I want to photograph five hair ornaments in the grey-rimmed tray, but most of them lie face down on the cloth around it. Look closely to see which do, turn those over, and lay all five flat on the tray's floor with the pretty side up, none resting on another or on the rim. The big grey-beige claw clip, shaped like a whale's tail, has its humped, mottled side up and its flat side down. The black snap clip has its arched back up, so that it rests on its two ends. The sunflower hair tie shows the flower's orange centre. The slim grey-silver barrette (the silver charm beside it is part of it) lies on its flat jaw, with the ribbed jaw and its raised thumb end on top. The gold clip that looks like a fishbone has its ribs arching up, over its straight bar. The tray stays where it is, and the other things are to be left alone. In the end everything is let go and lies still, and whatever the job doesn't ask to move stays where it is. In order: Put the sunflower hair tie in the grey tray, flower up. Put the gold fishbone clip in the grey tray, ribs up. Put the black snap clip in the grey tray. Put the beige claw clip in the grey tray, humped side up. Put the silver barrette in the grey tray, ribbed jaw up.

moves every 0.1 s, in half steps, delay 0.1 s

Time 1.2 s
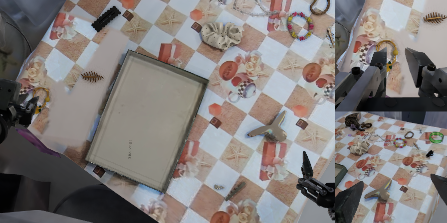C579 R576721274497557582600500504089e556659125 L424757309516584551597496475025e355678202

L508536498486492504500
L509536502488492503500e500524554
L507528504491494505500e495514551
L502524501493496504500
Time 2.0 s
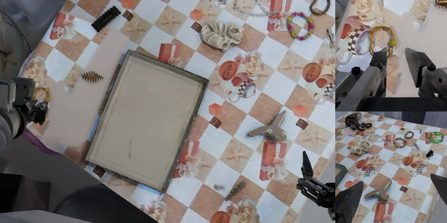C579 R576721274497557582600500504089e556659125 L426767309509591541599497484025e355683217

L501512504497496503500
L503512505494496502500e492496539
L503508503e482480548
L496502507
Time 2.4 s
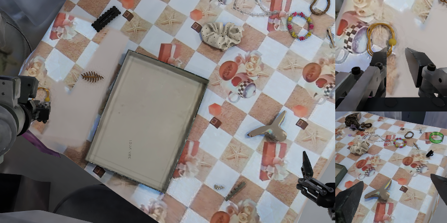C579 R576721274497557582600500504089e556659125 L426769309507592538599498486025e354683222

hold
hold
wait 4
L499510504
L500522508500496500500
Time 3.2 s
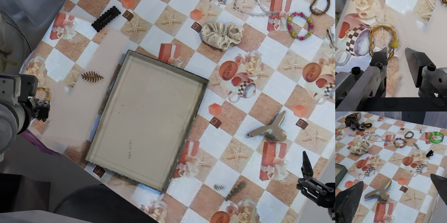C579 R576721274497557582600500504089e556659125 L426770310507592538599498486025e353682225

L500524508e497498528
L502522508e491488538
L498518509501498502500
Re510490499 L501516504
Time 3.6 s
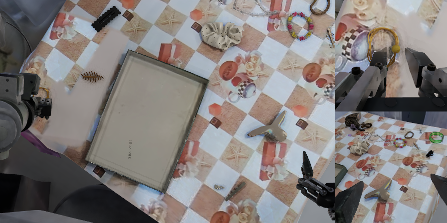C579 R576721274497557582600500504089e556659125 L426775312506592538599499489025e352681230

Re510488499 L501510502e491484529
L499504502e485476535
L498500501500500500475
L502502499500500500475
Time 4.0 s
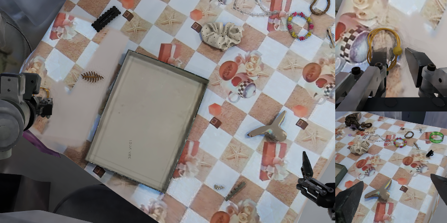C579 R576722274497557582600500504089e557658125 L426776312505592538599499489020e352680233

L502500499500500500484
L502500499500500500491
L500500500500500500491
L500500500500500500491
R491502505498498507460 L502486499
